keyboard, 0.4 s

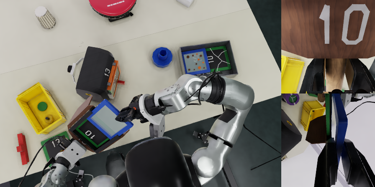R -56 649 93, -77 61 -18, -33 -63 -71, 7. L -204 852 44, 32 64 70, 72 32 -62, 22. Camera 955, 0 97 24, 100 0 0

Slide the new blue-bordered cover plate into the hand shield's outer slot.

R> a19 f23 s10 x7 L> x22
